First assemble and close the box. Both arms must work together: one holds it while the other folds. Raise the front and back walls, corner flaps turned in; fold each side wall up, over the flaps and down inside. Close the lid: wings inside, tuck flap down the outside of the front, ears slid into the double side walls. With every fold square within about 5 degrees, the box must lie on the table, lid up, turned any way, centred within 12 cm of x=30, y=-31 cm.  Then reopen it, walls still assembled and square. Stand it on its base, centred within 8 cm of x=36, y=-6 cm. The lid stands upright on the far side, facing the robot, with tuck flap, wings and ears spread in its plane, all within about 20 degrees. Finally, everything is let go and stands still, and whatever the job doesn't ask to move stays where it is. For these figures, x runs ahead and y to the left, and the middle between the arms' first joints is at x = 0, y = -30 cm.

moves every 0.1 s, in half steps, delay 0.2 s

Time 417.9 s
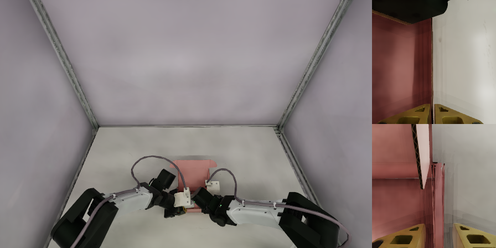C547 R525712337500580560600499501026 L499710325564577499502497400001

R491494504 L497502495
R492494503 L497502495
R492494503 L497502495
R491494504 L497502495
R493472497 L498502494
R494450494501500502500 L498502494
R500418488 L498502494
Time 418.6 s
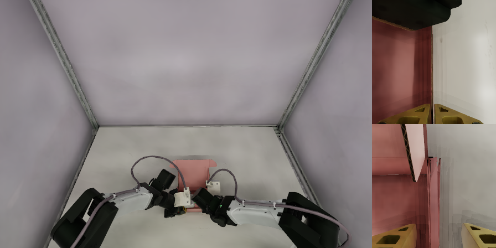C547 R525712337501580560600499501034 L499711325564577499502498400001

R500388488503500505500 L497502495
R492386495500498522490 L497502495
R490402499493498533490 L497502495
R489424498485494540489 L497502495
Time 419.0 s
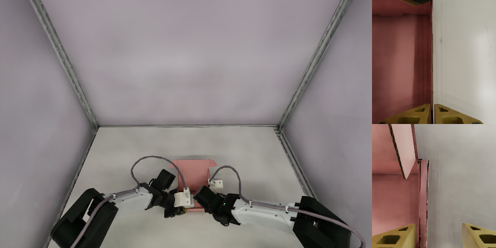C547 R527704335501581559600498500032 L499710325564577499502498400001

R487432501481492545494 L498502494
R478430500481488548490 L498502494
R473426498483486551493 L498502494
R467422497484484553492 L497502495
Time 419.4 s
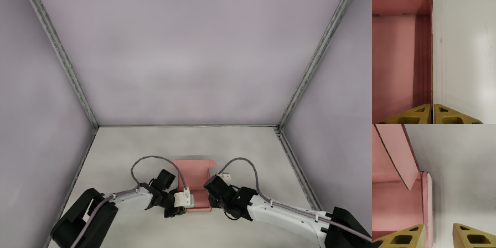C547 R530695335488584553599515497018 L499710325564577499502498400001

R466416498485482555495 L497502495
R464412499486480556491 L497502495
R465408501486480556494 L497502495
R464420499495482544500 L497502495
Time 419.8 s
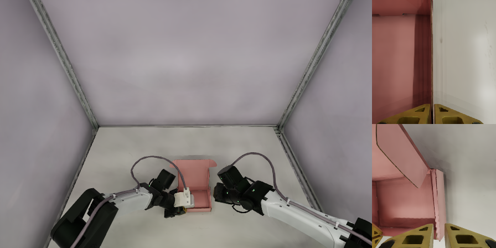C547 R531690335470585542593536494003 L499710325564577499502498400001

R463434498501482531500 L498502497
R465444497506484520500 L498502497
R471448502510488515500 L498502497
R475448506513490513500 L498502497
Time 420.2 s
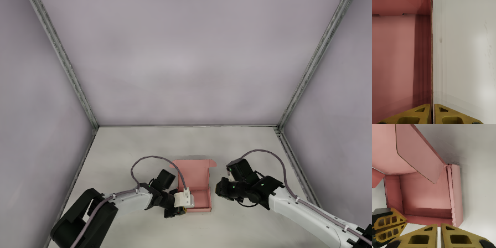C547 R530686335456583534586550492000 L499710325564577499502498400001

R478448510513490513500 L498502497
R478448510513492513500 L500502496
R478448510515492512500 L500502496
R479448511514492510500 L498502497
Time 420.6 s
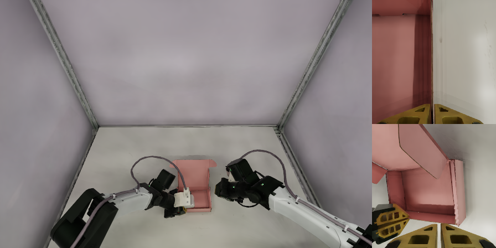C547 R529686334454583533586551492000 L499710325564577499502498400001

R479448511514492510500
R479448511514492510500 L498502497
R479448511514492510500 L500502496
R479448511515492512500 L500502496
R480454510514492510500
R486470504510494508500
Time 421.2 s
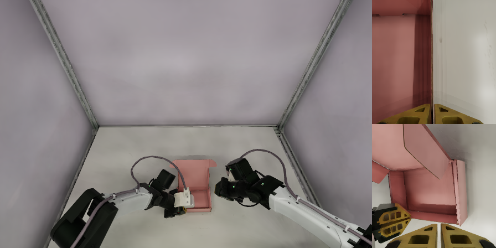C547 R528684334453582533585552494000 L499710325564577499502498400001

R489482505506496506500
R489484505505496504500
R489484505505496504500
R489484505505496504500
R491484504505496504500
R491486504505496504500
R492488503505496504500
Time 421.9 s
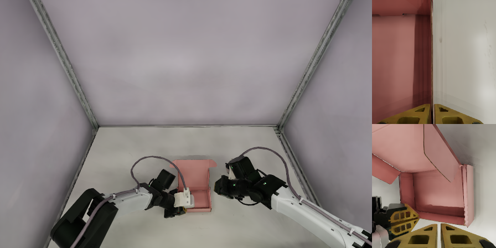C547 R528681335451580535584554496000 L499710325564577499502498400001

R492488503505498504500
R492488503
R492490503
R491478513510484501514
R490466521518468498509
R485452529523456495514
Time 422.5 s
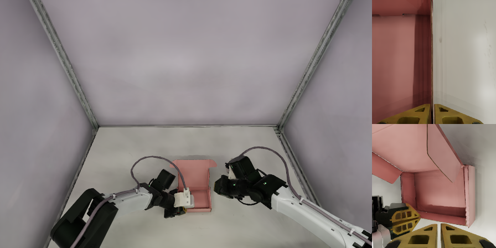C547 R527680335450579535584554498001 L499711325564577499501498400001

R484458534523450492506
R482472531519446488513
R481480529517444486509
R476484530517442486514
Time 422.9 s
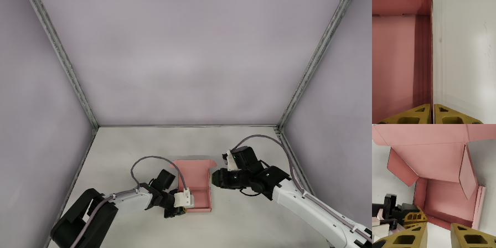C547 R525671340444575535583552520018 L499711325564577499501498400001

R472488530517442486509
R469496529519442488513
R468502528519442488509
R465510527519444488514
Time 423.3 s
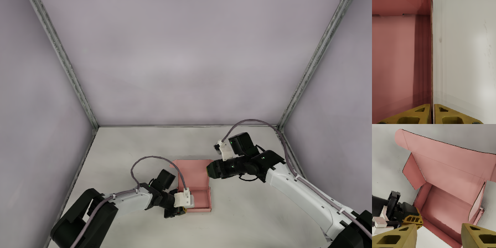C547 R521666347440575528577544546035 L499711325564577499501498400001

R462512527519444488509
R461518525517444489512
R459522521516444488508
R460528516516442488505
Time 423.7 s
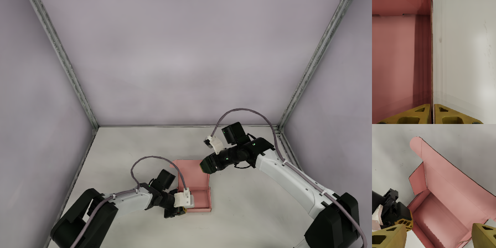C547 R516664353438576521564533569052 L499711325564577499501498400001

R463530512514446489500
R473530503509458492500
R476530496507460493500
R474530493507462493500
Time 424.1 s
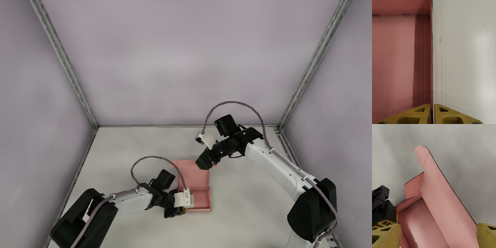C547 R511665359438577515547521586058 L499711325564577499501498400001

R472528497506462494500
R476530492501470494500
R476530489503466493500
R475530487505462492500
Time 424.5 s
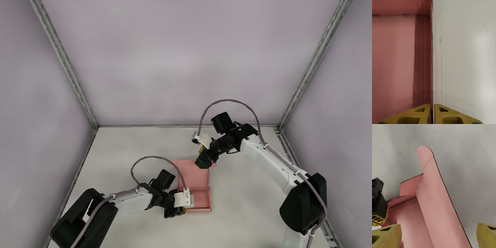C547 R510666361439578512534513593058 L499711325564577499501498400001

R475528490505462492500
R477532486506456491500
R482534483507450488500
R484532482502460492500
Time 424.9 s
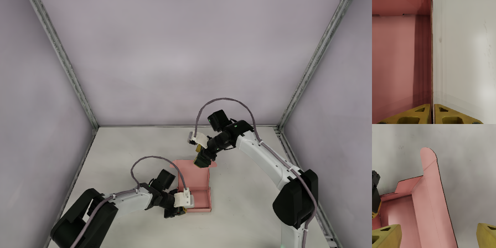C547 R508667363440580508520505598058 L499711325564577499501498400001

R486532478496474493500
R490532473491484497500
R488528477489490498500
R488528481489492498500
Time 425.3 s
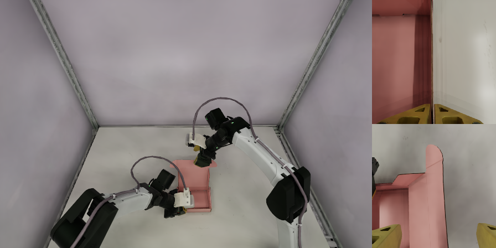C547 R507667363442581505505498600058 L498711325564577499501498400001

R488526481487494499500
R488526481487494499500
R486526483487494499500
R486526483488494500500
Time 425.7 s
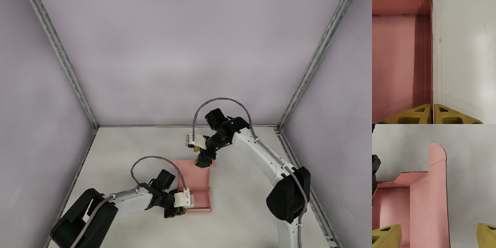C547 R507667363442582504503498600058 L498711325564577499501498400001

R486526485490494499500
R486526485490494499500
R486526485488496500500
R486526485488496500500
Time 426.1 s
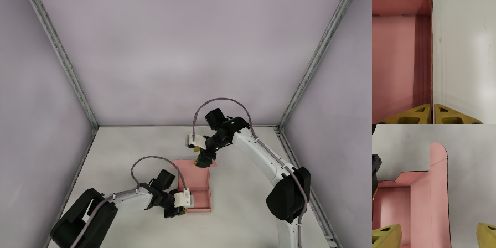C547 R507667362443582503503498600058 L498711325564577499501498400001

R486526485488496500500
R486526485488496500500
R486526485488496500500
R486526485488496500500
R489526486489496498500
R492522488492498498500
R497514492493498497500
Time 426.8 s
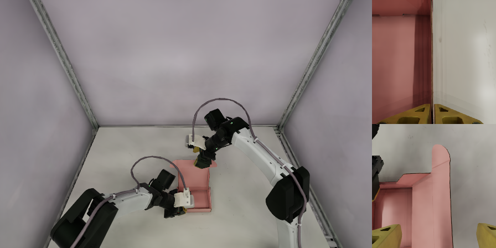C547 R506668362442581501501499600058 L498711325564577499501498400001

R501506494
R501506494
R501504497
hold
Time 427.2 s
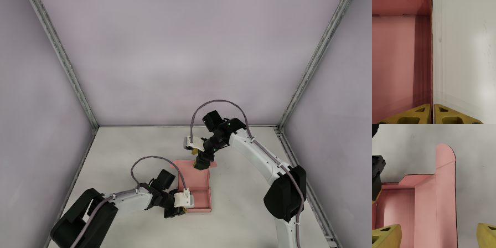C547 R505670361442582499501501600058 L498711325564577499501498400001

hold
hold
hold
hold
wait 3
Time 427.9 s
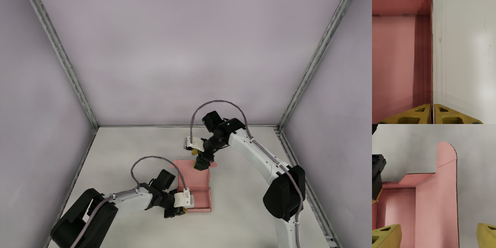C547 R505671361443582498501502600058 L498711325564577499501498400001

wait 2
R501520502
R499542503
R500562504
R501568509
R499540506505502504500
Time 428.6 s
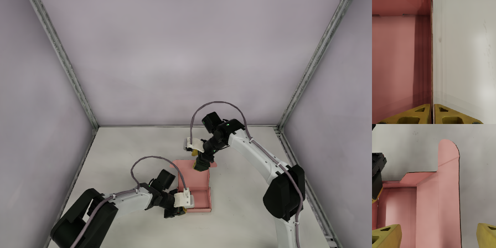C547 R506674360443582497500504600058 L498711325564577499501498400001

R497520499508502505500
R499496487507502503494
R498470478508502505494
R498454471509502506500
